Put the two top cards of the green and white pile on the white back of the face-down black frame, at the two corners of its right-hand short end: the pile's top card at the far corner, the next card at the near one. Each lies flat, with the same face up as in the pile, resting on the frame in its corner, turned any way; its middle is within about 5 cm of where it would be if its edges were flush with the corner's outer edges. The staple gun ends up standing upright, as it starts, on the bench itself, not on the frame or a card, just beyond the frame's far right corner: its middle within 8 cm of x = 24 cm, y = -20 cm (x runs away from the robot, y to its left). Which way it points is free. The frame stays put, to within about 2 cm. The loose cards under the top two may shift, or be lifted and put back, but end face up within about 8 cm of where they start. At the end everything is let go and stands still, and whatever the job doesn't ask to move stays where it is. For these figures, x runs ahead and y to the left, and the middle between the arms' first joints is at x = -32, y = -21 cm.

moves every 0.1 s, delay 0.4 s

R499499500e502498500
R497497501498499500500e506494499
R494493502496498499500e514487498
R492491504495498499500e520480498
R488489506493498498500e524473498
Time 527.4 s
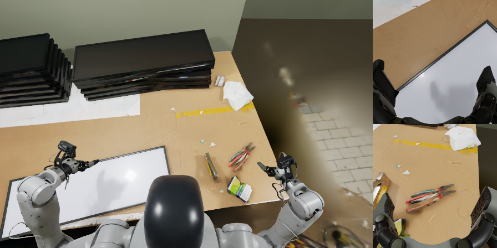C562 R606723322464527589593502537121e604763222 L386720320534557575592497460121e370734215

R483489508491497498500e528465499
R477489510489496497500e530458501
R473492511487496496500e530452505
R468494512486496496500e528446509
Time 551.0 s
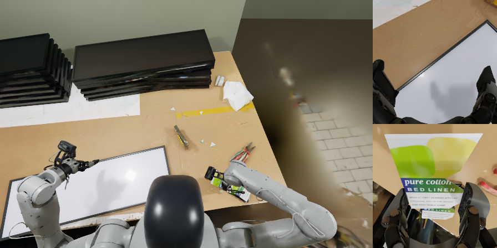C562 R558769297499600502540498592081e612672252 L386720320534557575592497460121e370734215

R468501513500493500490
R467502512500494499490
R465502512500493499490
R466501512500493500490
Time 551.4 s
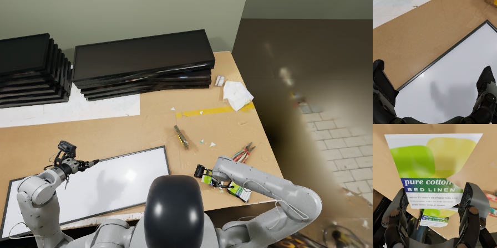C562 R543769303499600502530498595081e600667266 L386720320534557575592497460121e370734215

R467501512499493500490
R466501513500493500490
R466502512500494500490
R466502511500494500490
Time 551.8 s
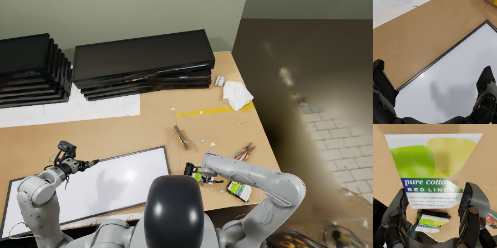C562 R530769308500600502521498598081e588665276 L386720320534557575592497460121e370734215

R466501512500493500490
R467501512500493500490
R466501512500494500490
R465501512499493500490
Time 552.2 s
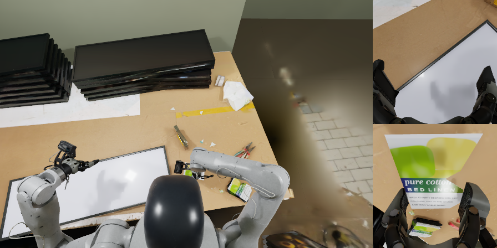C562 R518769312499600502514498599081e578666282 L386720320534557575592497460121e370734215

R466501512499493500490e473514514
R466502512500494500490
R464502512500494500490
R466502511500494500490
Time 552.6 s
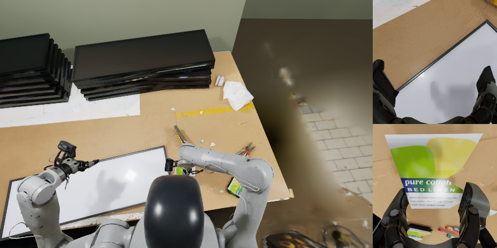C562 R503769317499600502502498600081e565669288 L386720320534557575592497460121e370734215

R465502511500494500490
R465502512500493500490
R465501511500493500490
R466501512500494500490
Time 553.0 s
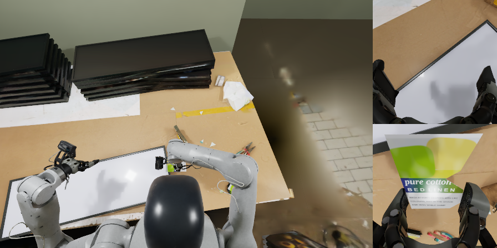C562 R489769322499600502494498600081e553674292 L386720320534557575592497460121e370734215

R464502512500494500490
R465502511500494500490
R468505509500495501490e472526502
R474508507500496501490e477525501
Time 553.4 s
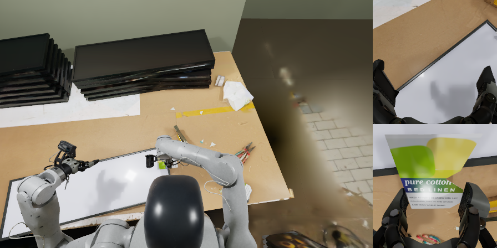C562 R476769327499600502484498599081e541680293 L386720320534557575592497460121e370734215

R479509505499496501490
R487505503
R492507502
R494509502
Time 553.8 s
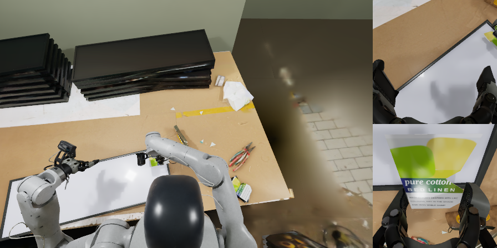C562 R464770332499600502477498597081e530687294 L386720320534557575592497460121e370734215

R495510502
R496509502
R497507502
R498505501
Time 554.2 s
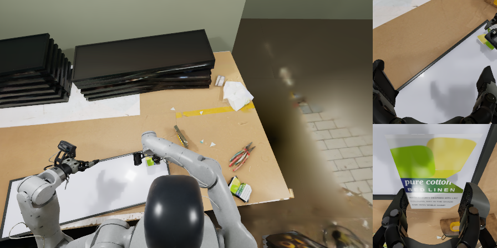C562 R460772333498600502475498597081e525692293 L386720320534557575592497460121e370734215

R499505501
R500506500
R500507500
R500507500
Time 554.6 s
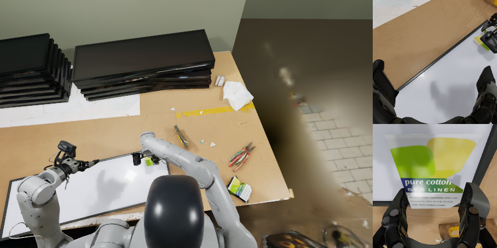C562 R458774333498600501475498597081e523695293 L386720320534557575592497460121e370734215

R500505500
R500502501500501500514
R500501501500501500509
R500501501500500499505
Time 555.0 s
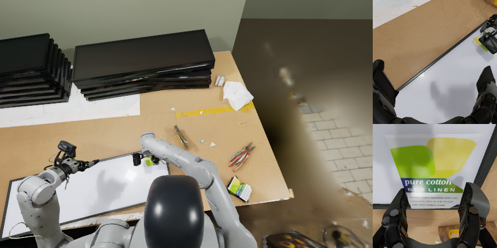C562 R458777333498600501474498597081e523696293 L386720320534557575592497460121e370734215

hold
Re502504502
Re503503502
hold
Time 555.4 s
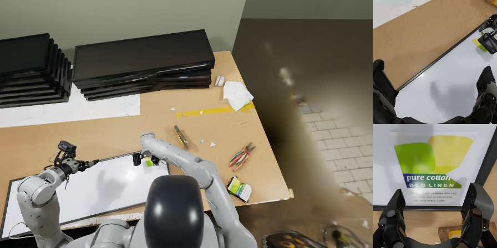C562 R458777334499600502475498597090e522697293 L386720320534557575592497460121e370734215

hold
hold
hold
hold
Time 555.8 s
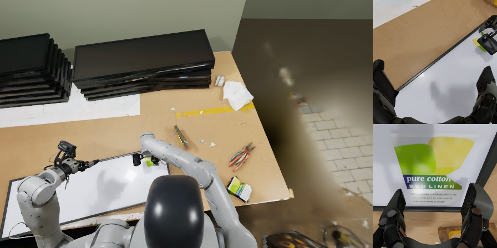C562 R458777333499600501474499597089e522698293 L386720320534557575592497460121e370734215

hold
R504488498
R508477497
R517475495501503501509
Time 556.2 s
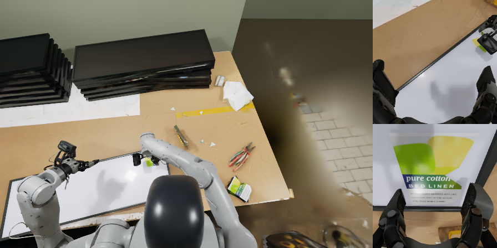C562 R458777333499600501474498597089e522697293 L386720320534557575592497460121e370734215

R525479492501506501509
R532486489500506500506
R534492488500506500500
R534496488500505500500
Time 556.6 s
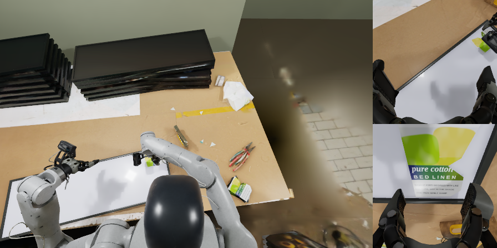C562 R461771332499600502476498597092e528692294 L386720320534557575592497460121e370734215

R535497488500505500500
R536498488500506500500
R535498489500506500500
R535499489500506499500
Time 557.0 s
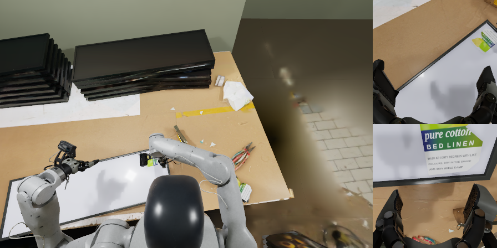C562 R474767327499600502485498599098e541683295 L386720320534557575592497460121e370734215

R536499488500507499500e530484491
R535499488500506500500e529485490
R535499488500506500500
R536499488500507500500
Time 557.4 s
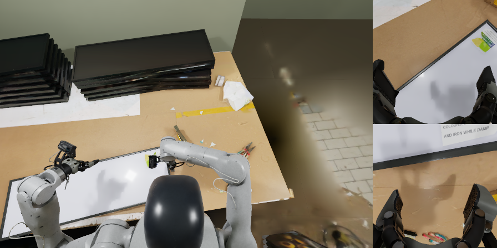C562 R487767323499600502493498600098e555677294 L386720320534557575592497460121e370734215

R535499488500506500500
R535499488500506500500
R535499487500506500500
R534499488500506500500
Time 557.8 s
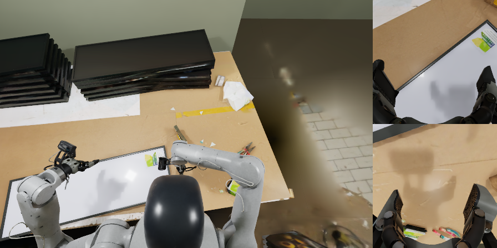C562 R501767318499600502503498600098e566672290 L386720320534557575592497460121e370734215

R534499488500507500500
R534499487500507500500
R533499487500506500500
R534499488501506501500
